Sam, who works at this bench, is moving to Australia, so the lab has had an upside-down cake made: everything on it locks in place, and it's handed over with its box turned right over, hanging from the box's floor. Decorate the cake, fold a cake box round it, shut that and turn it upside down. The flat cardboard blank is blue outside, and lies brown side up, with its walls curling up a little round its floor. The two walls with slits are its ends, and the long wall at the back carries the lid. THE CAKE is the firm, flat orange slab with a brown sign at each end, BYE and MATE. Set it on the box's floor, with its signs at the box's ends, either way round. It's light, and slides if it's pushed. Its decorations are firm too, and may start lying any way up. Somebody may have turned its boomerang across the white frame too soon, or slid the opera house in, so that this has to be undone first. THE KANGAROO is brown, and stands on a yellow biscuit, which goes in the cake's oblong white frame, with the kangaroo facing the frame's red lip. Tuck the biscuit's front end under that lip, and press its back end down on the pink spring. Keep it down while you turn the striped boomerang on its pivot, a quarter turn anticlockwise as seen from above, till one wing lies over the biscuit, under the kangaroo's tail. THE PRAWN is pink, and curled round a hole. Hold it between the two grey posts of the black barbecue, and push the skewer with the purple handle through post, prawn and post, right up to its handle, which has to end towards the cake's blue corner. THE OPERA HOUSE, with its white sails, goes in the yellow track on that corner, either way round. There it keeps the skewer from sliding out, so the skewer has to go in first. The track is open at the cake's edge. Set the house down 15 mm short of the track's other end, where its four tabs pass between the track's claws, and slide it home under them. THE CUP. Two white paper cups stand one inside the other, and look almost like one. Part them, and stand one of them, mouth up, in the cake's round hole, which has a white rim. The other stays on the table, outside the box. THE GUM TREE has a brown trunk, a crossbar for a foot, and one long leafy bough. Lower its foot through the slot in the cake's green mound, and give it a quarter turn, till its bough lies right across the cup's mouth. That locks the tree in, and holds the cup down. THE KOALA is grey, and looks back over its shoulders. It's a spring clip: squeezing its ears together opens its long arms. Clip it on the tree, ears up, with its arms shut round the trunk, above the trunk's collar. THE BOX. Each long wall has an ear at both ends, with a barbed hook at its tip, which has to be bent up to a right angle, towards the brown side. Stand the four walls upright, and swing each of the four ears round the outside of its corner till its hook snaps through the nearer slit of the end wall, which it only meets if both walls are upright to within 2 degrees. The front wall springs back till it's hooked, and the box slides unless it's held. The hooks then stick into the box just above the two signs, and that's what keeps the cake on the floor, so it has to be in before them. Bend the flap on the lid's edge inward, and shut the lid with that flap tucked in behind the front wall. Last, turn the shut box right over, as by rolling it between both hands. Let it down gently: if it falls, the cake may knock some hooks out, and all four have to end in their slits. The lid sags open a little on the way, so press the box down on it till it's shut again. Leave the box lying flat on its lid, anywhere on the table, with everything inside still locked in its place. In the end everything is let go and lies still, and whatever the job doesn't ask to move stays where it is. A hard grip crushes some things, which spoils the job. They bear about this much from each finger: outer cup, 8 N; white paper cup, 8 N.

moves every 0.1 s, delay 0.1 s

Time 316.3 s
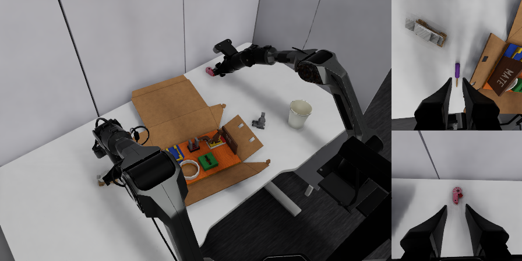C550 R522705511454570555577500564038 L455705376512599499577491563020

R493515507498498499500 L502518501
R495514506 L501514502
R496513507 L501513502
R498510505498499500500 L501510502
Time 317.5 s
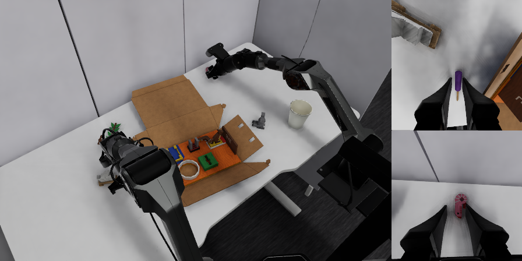C550 R516713517452569553574500567038 L456716376512599498577492563020

R504503500
R504503499
R504503499
R503502499
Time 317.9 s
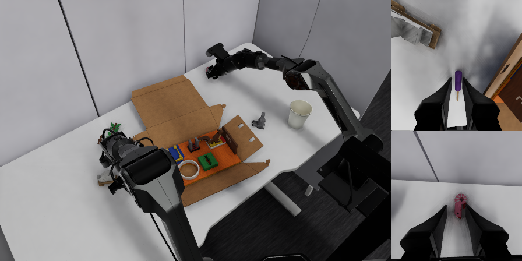C550 R516713517452569553574500567038 L456716376512599498577492563020

R502502499
hold
hold
hold
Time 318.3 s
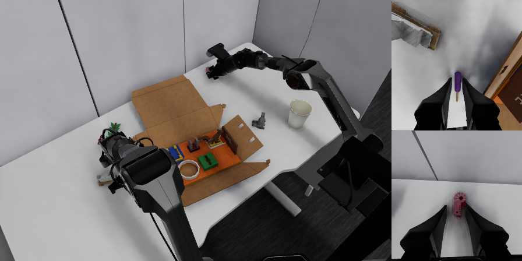C550 R517714517452570553574501567038 L456716376511599499577492563020

hold
hold
R500500500500500500462 L501500499500501500480
R500500500500500500462 L501500499500501500480
R500500500500500500477 L501500499500501500489
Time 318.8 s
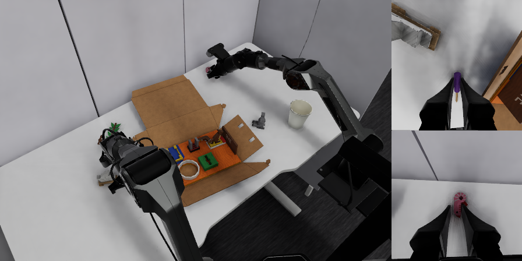C550 R517714517452570553574501567019 L456717376511599499577492563012

R500500500500500500487 L501500499500500500489
R500500500500500500487 L501500499500500500489
R500500500500500500487
hold
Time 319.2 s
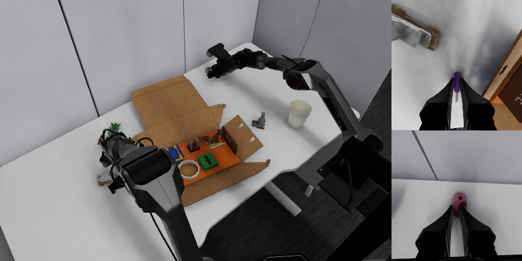C550 R517714517452570553574501567014 L456717376511599500578491563012

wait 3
R500486496498502500490 L501483499
R499471491496503501490 L501467499501500500490
R497467480490508502490 L500450500505500503490
R493464473487511504490 L497438503509500505490
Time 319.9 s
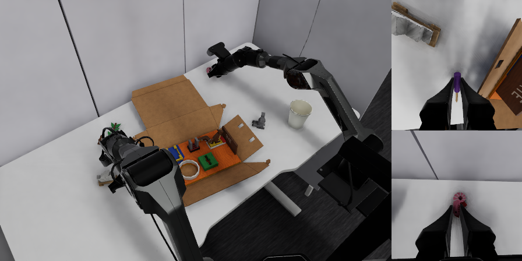C550 R518710514454574550577504564014 L457711375511599500578491562012

R489467462483515506490 L502439512511490506490
R487471455480517507490 L508444518512480504490
R488472451477519508490 L510459521509476502490
R489475449476520507490 L510472520507477500490
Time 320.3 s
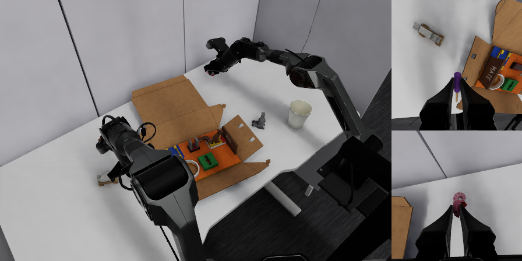C550 R515703504458580543585519549014 L458696378506599510571488569012

R489477447475521507490 L509481520506477499490
R489476447474521508490 L510484521506476499490
R488475447475520508490 L511485523506474499490
R488474448475520508490 L511485527507472499490
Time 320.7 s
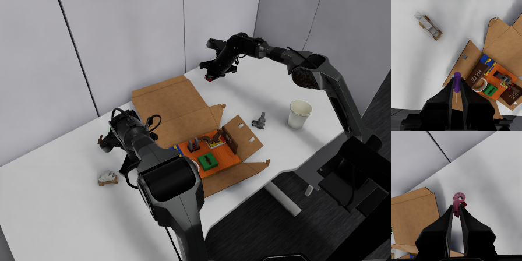C550 R513696485461588527592536516014 L464693383505599514548485586012

R487477447475520508490 L511486529507470499490
R487480446474521508490 L511487530507468498490
R488483446474521507490 L510488530507469498490
R489487447474520506490 L509491529506469498490
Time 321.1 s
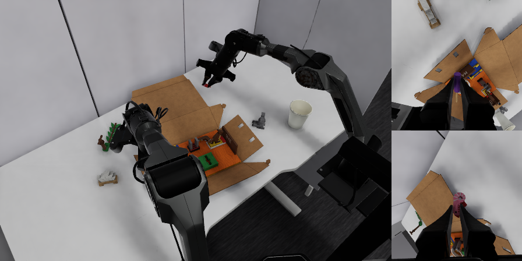C550 R509691469458590511589543483014 L471691391504598520517480597012

R489490448474519505490 L508492527505471499490
R489491448474519505490 L507493526505473499490
R489493447473519505490 L506493524505476500490
R488494447473519505490 L505493523505478500490
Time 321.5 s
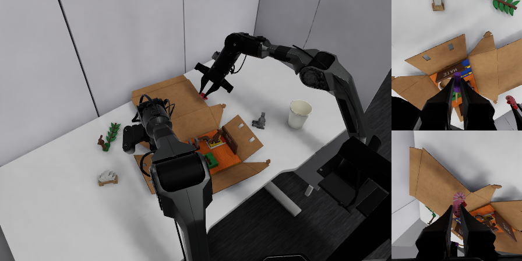C550 R507689455455589497581539457014 L475692397501598522490478597012

R487494448473520505490 L507504525505474499490
R486493449474520506490 L509515528505471498490
R486493450474520506490 L505522523505478499490
R486493450474520506490 L499522516504488501490
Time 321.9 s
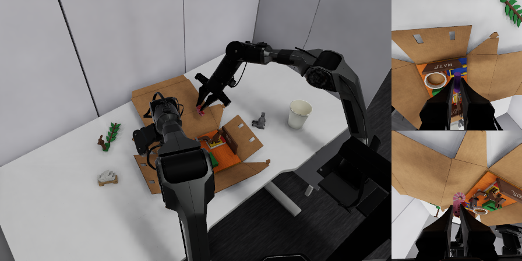C550 R504689439450584481568525431014 L480696403497597523462478590012

R487494453476520505490 L495511510504496503490
R487494456477519505490 L494504506502499503490
R489502467482514504490 L495498505502500502490
R491509476487510504490 L495496504
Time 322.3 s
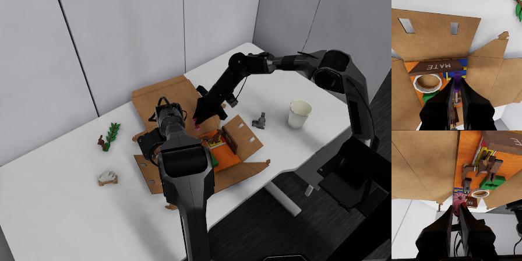C550 R501690424441576471551506414014 L481702405495597525456476587012

R494507487493506503490 L495495504
R496503493498503502490 L495495504
R497499497 L495496504
R498498497 L495496504
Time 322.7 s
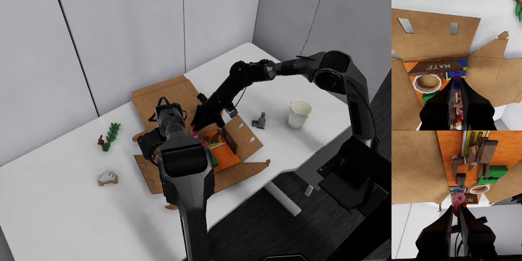C550 R499692420437572469544500410014 L480702405495597525457476587012

R498497497 L496496503
R498498497 L497497503
R499498497 L498498501
R499498498 L499498501
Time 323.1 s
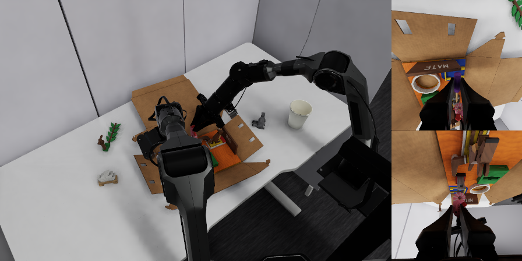C550 R499692420437572469544500410014 L480701406494596526457474587012

R500498499
R500498500
hold
hold
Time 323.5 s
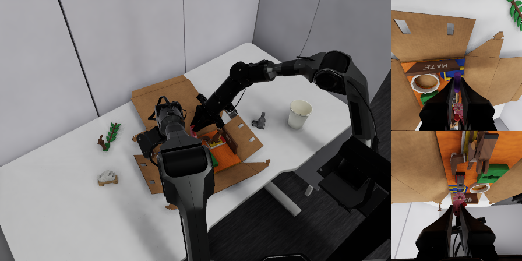C550 R499692419437571470544501410014 L480701406494596526457474587012

hold
R500504500 L500504500
R500507500 L499507500
R500510500 L499510500
R500513500 L499513499
R500514500 L499515498499499500490
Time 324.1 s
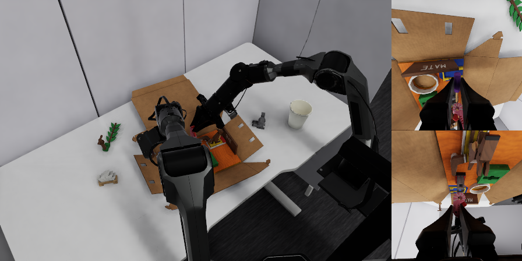C550 R499692419436571470544501410014 L479701407494596527457473586012

R500516500 L500516496
R500515500 L500514496
R500516500 L501511495
R500516499 L501508496
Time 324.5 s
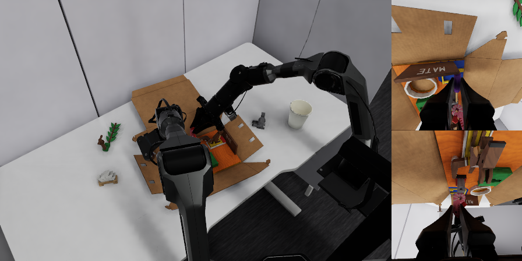C550 R499694419436571470544502410014 L479704407493596528457472586012

R500515499 L501506495
R501513499 L501506495
R501510499 L501506496
R501509499 L501505496
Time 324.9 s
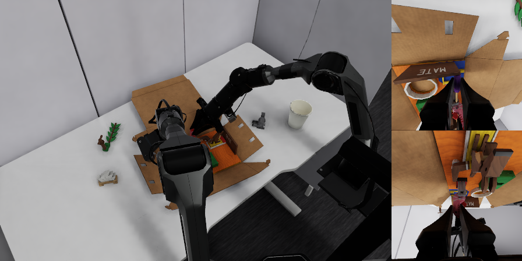C550 R499696420436571471543502410014 L479705407494596527457473586012

R501508499 L500504498
R500508500 L500502499
R500507500
R500504500
